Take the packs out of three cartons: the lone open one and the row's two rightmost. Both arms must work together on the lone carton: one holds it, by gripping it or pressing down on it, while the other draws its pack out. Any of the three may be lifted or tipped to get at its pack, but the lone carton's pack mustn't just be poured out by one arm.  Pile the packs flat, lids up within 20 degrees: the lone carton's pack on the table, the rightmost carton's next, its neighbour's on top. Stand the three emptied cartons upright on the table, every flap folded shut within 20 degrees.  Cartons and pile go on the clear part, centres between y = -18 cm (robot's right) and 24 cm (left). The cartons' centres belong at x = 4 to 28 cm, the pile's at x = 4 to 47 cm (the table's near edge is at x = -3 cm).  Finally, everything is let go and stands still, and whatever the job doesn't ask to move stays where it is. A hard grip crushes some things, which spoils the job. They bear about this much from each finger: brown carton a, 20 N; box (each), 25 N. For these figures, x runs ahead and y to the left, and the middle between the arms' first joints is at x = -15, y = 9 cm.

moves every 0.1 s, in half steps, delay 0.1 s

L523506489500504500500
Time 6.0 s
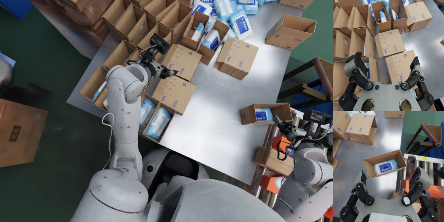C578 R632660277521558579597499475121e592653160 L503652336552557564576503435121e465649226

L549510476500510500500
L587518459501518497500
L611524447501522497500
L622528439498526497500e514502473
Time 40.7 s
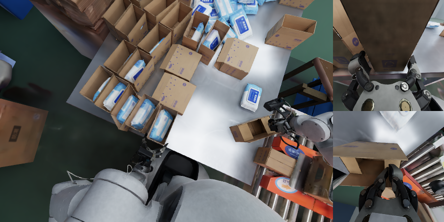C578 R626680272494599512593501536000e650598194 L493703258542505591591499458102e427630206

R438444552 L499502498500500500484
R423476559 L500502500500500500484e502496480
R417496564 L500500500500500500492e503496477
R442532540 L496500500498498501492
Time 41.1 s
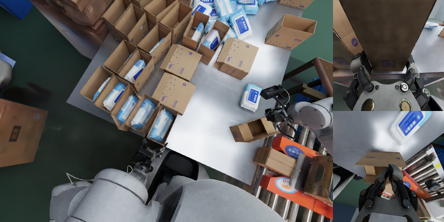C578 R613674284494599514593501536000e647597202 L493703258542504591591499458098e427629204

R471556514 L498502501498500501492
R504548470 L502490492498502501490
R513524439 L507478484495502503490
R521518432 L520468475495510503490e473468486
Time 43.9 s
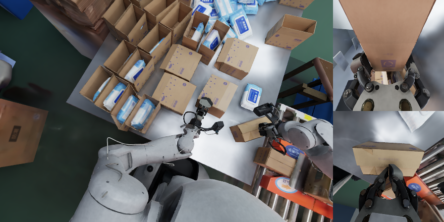C578 R616687266494599514593501537000e651599191 L554694307543515589499599484098e455646234

R498504497 L507488524507494505490
L497490506
L497488506
L499488505
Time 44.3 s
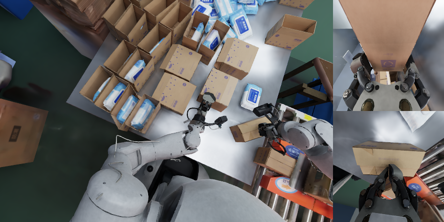C578 R615687265494599513593501537000e651599191 L555693310541514590497599486098e462647235

L499490505
L498492504
L498494504
L499496503
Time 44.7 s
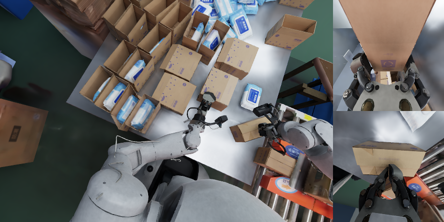C578 R615687265493599513593501537000e651599191 L555692310540513591498599487098e462647235

hold
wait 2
R500474500 L500494500509502516490
R500448500 L500486500516504532490
R505420509504502500514 L502482499518504536490
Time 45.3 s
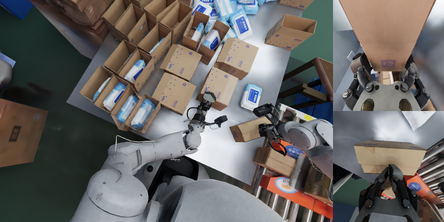C578 R615683264493599512593502537000e652597190 L555691311539513591485599492098e462646237

R508410514506506499507 L504480500519504533490e497486546
R514426529512514500517 L504486500516504528490e498484552
R520444542517520502513 L507486500514506524490
R527462547521524500529 L504490500509504520490
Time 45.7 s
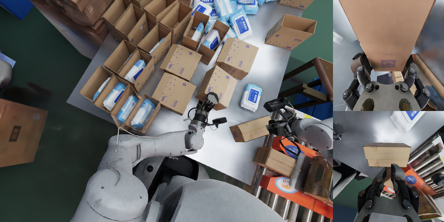C578 R617669269494598519596500529019e653593188 L555688311539511591464593504098e461645243

R527470551523528500522 L502492499510504517490
R526474549522528501532 L500492500510504517490e503484540
R528476548522528501522 L500494500510502517490e505482548
R529476550522528501533 L505492501511504519490
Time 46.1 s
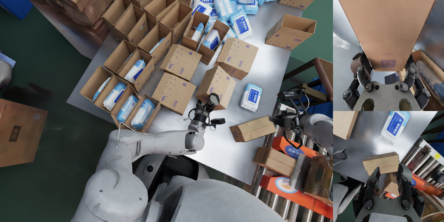C578 R622664280500593536600497509058e653593187 L554686311539510592452587511098e461643248

R528478548522528501523 L503496501508504518490
R526478549522528501533 L498500501505502509490
R525478550520528502522 Le504492519
R525476550520528502533 Le505490520
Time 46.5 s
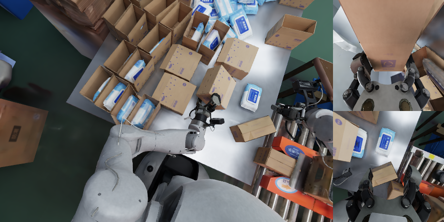C578 R628659291508587549599498487099e653595188 L555685311540509591447583515098e462641251

R525476550522528501523
R512486528513516502513e494520506 L498504501
R500498507e497514499 L497504499
L497504499
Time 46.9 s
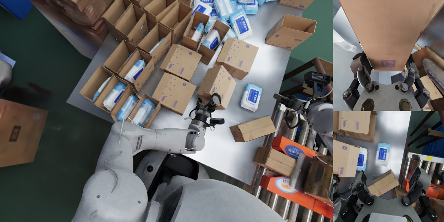C578 R631657297514582556597501475120e652598190 L555685311540509591447583516098e462640253

L497504499
R501496502
R501496502
hold
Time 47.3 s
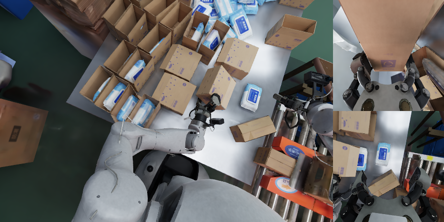C578 R631657297514582556597501475120e652598190 L555686311540509591446583515098e462640253

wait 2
L491490505501502502490
L483482510504504502490
L478468513502504496490
L477458511498504489490
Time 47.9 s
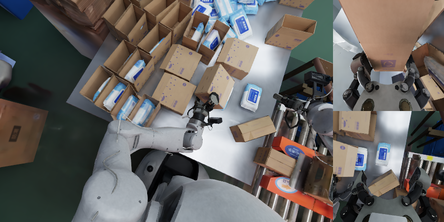C578 R631657297514582556597501475120e652598190 L551683313542508591446583517098e458639255

L486450508487500470490
L496446505478494455490
L504450491473496449490
L504458484469498446490
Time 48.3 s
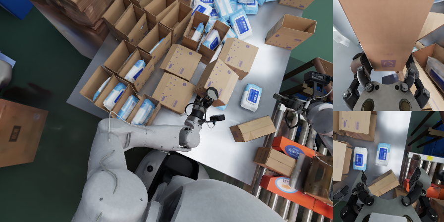C578 R631657297514582556597501475120e652598190 L550673313543509590472596504098e451636255

L504468470464504449490
L506474459460508451490
L505480449458514452490
L505484441457516453490
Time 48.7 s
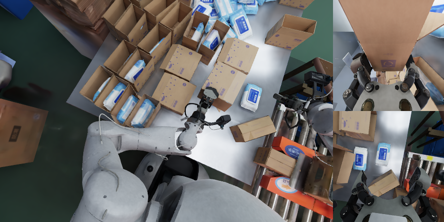C578 R631657297514582556597501475120e652598190 L553669304553517583508597475098e444634252

L502490436456518456490
L506488434457518453490
L504490435458518455490
L504490435456518456490
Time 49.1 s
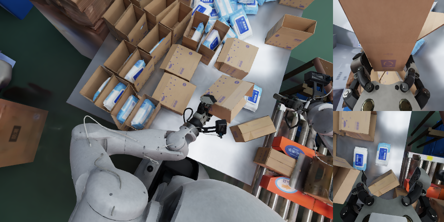C578 R631657297514582556597501475120e652598190 L555667290570521568533575443098e434629250

L507492436458520460490
L512492433460520463490
L517494430462522467490e480496474
L521496425464524470490e488502475
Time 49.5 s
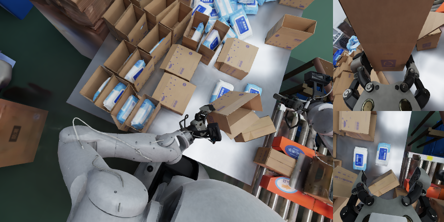C578 R631657297514582556597501475120e652598190 L559665274585517549538543418098e429626247

L525500423466524478490
L532502419468528481490
L544502412472532488490
L549508409476534495490
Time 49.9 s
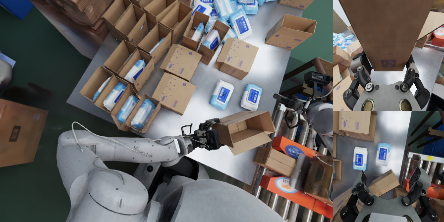C578 R631657297514582556597501475120e652598190 L565665256595515526524518404098e430628245

L553506409481536495490
L554508411482536497490
L547526426486530499490
L539540443490524499490e542534489
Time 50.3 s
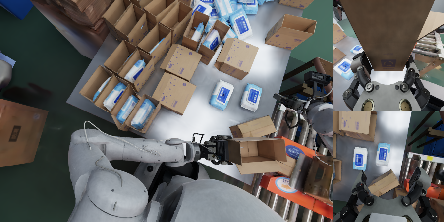C578 R631657297514582556597501475120e652598190 L575668238599514499499504400098e437633245

L524566465494514501490e537532481
L514582485496506500490
L505594493
L501594495
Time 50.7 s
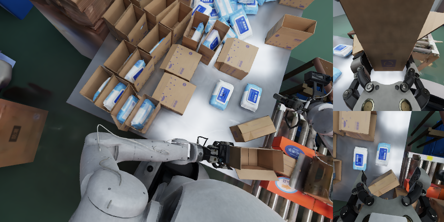C578 R631657297514582556597501475120e652598190 L578684233599514492492500400098e444639243

L501578497
L501562497
L502546499
L502540499
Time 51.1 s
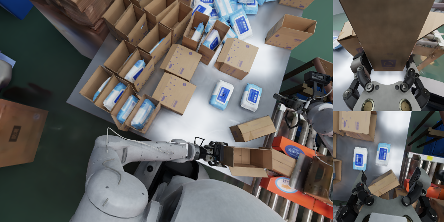C578 R631657297514582556597501475120e652598190 L578697233599515492492500400098e450642241

L502520499501500502523
L501506497501500502523
L501498497502500499516
hold
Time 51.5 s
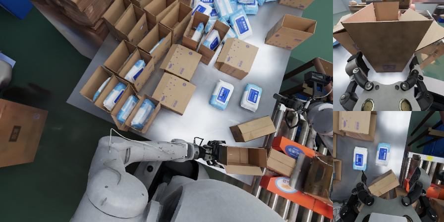C578 R631657297514582556597501475120e652598190 L579700233599515492492501400119e451643240

hold
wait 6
L487498501499500510500
L471496503499500519500
L459482505500500523500
